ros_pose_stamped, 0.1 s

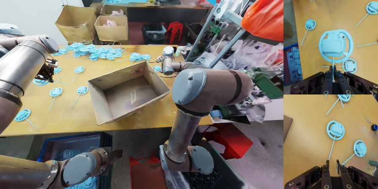R 740 -274 109, 30 -21 -93, 58 -73 35, 23. L 511 638 260, -12 16 -98, 96 -23 -16, 5. Camera 75 18 755, 51 -5 -86, -5 -100 3
right_pose: {position: {x: 0.7396, y: -0.2744, z: 0.1092}, orientation: {x: 0.924, y: 0.334, z: 0.107, w: 0.151}}
right_gripper: {position: 0.0234}
left_pose: {position: {x: 0.5105, y: 0.6376, z: 0.2603}, orientation: {x: -0.784, y: -0.613, z: 0.000, w: 0.102}}
left_gripper: {position: 0.0045}

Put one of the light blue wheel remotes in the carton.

right_pose: {position: {x: 0.7761, y: -0.2600, z: 0.0725}, orientation: {x: 0.959, y: 0.211, z: 0.116, w: 0.152}}
right_gripper: {position: 0.0231}
left_pose: {position: {x: 0.5062, y: 0.5221, z: 0.3044}, orientation: {x: -0.686, y: -0.724, z: -0.002, w: 0.075}}
left_gripper: {position: 0.0000}
